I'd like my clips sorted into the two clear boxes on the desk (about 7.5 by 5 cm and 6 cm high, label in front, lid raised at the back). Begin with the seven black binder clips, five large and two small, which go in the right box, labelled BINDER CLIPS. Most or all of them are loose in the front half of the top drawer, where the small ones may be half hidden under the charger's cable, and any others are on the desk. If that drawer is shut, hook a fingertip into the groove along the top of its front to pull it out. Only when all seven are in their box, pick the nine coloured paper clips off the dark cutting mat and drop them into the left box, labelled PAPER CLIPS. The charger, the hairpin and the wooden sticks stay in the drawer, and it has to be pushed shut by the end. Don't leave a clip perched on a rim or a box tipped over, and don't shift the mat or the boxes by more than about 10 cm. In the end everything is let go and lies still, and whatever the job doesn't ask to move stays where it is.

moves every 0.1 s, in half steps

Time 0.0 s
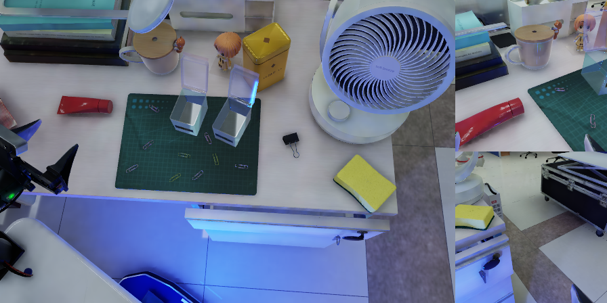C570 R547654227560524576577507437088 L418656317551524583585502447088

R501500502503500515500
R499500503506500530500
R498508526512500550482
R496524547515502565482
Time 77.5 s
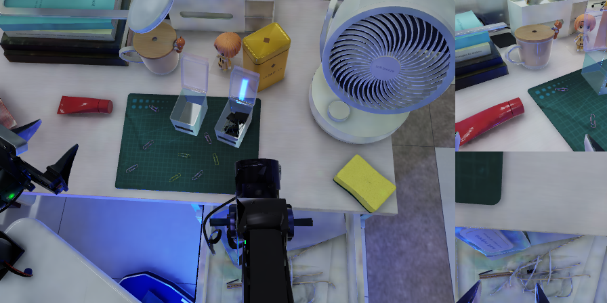C570 R511680276507599515600493498036 L418656317551524583585502447088

R536572386480470509500
R533578393481472508500
R532580398482472510500
R519588436487476509500
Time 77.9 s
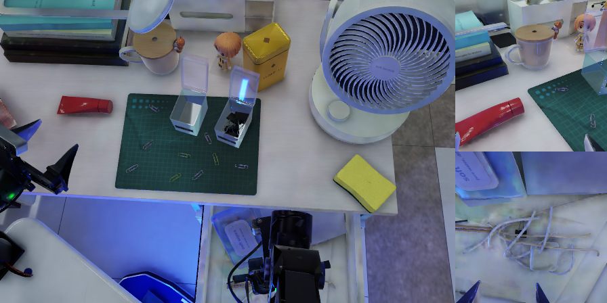C570 R518696255500600502599500514036 L418656317551524583585502447088

R507596471488478508500
R497600492493484507500
R495594496496492505500
R496576498
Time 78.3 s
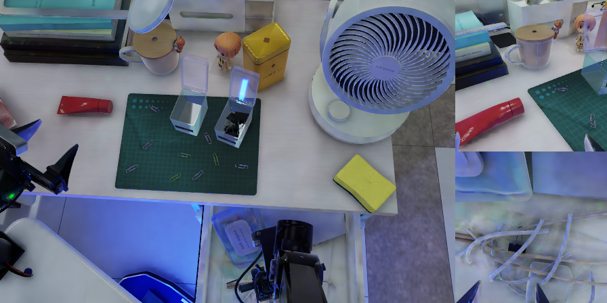C570 R518714253497600497597503522036 L418656317551524583585502447088

R496560498
R496532498
R497512495
R495504493
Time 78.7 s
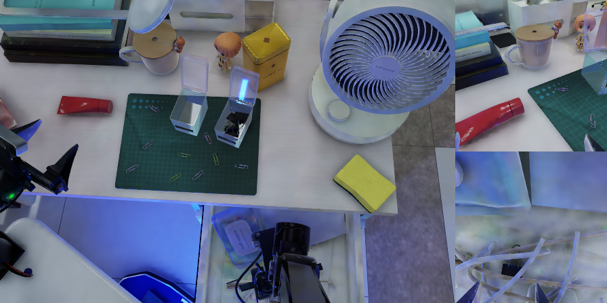C570 R518719254497600498597503522036 L418656317551524583585502447088

R496504491
R496502491
R495502489
R496502491
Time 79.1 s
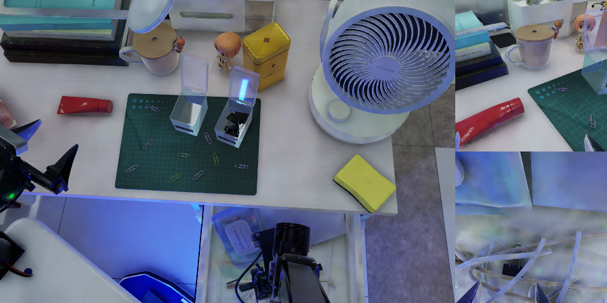C570 R518720254497600498597503522036 L418656317551524583585502447088

R497502492
R498502497
hold
hold
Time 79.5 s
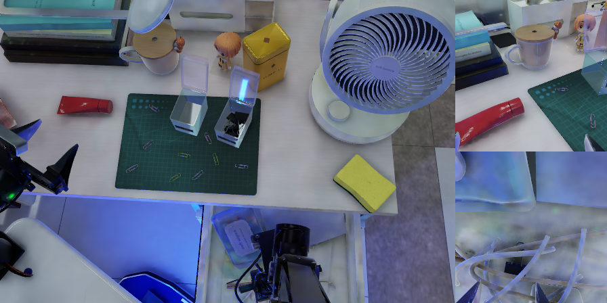C570 R518720253496600497597504522036 L418656317551524583585502447088

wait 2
R503518501
R507536500500498500500
R506532501
R503520508
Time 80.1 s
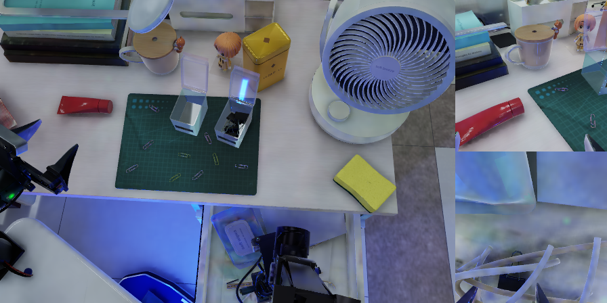C570 R518725252496600496597505523036 L418656317551524583585502447088

R501508509504500499464
R502504506504500499464
R501502504503500501479
R501500504502500499483
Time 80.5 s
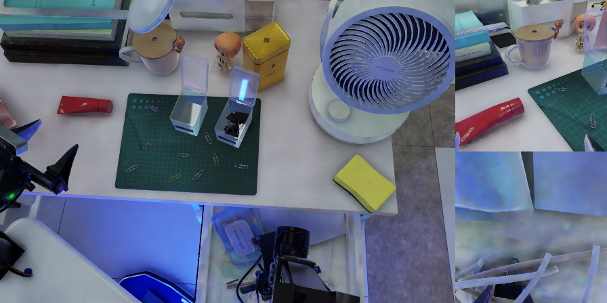C570 R518726252496600497597504523018 L418656317551524583585502447088

R501500504502500499483
R502500503502500499483
R502500503
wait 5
R501476502
R501452502
R500412500504504502490
R499390491506506501490
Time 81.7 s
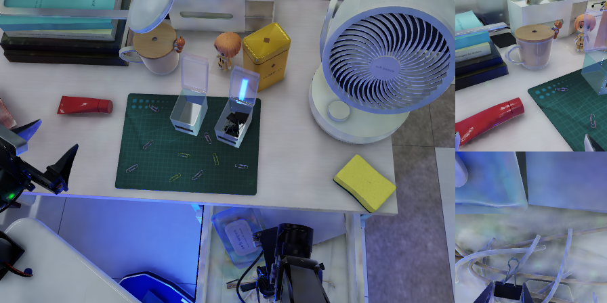C570 R519714255497600502597502523018 L418656317551524583585502447088

R489374502509510503490
R482370517511514505490
R468380546513518505490
R457392568515518507490
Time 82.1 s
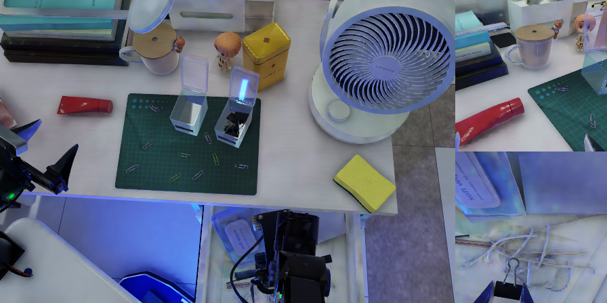C570 R516691263497599514599501515018 L418656317551524583585502447088

R452404582516518506490
R453408588516520506490
R456418598516520506490
R460428605513518505490
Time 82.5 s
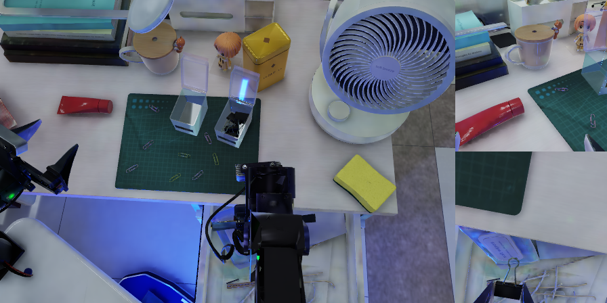C570 R507673284496596529600503505018 L418656317551524583585502447088

R465444609511518505490
R467450615511516505490
R466456617511516505490
R468456619512514504490
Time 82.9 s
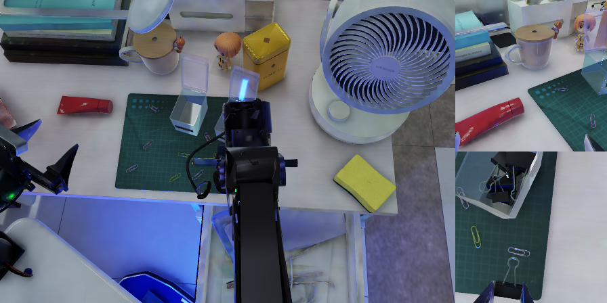C570 R500664309496592539600506496018 L418656317551524583585502447088

R471462610513514505490
R474468600513516505490
R486508558508512504490
R495544518504510502490
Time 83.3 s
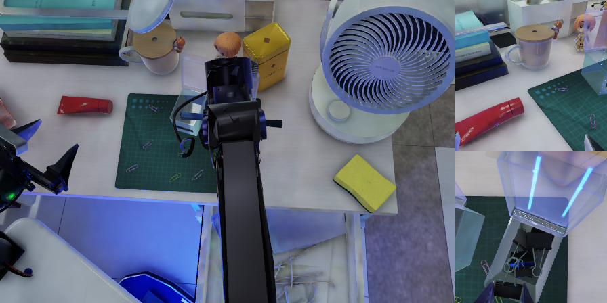C570 R496663326496589546599510490018 L418656317551524583585502447088

R501550502501506502490
R503536505
R500510507506502501490
R501498504
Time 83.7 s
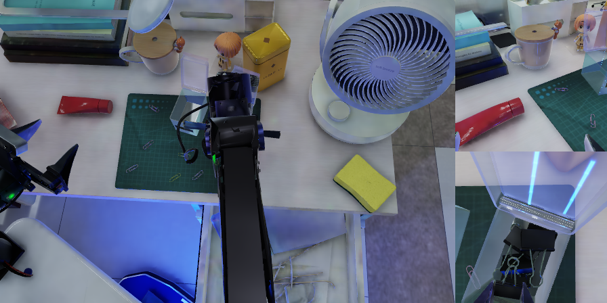C570 R496671326497588547599510488018 L418656317551524583585502447088

R502490503
R501490502
R500490500
R502490499
R502490499
R502492499
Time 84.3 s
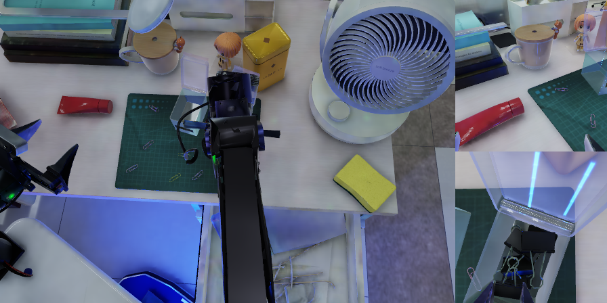C570 R496670326496588547599510488018 L418656317551524583585502447088

R500494500
hold
hold
hold
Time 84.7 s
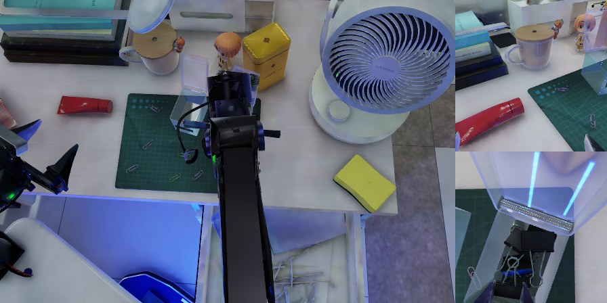C570 R496670326497588547599510488018 L418656317551524583585502447088

hold
R500498500500500500514
R500498500500500500508
R500498500502500499505
hold
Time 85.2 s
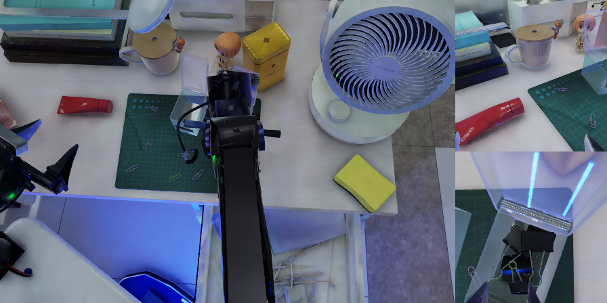C570 R496670326497588548599510488026 L418656317551524583585502447088

R500474493497498499500
R500450486492498498500
R515458437487498499500
R528490389483496497500
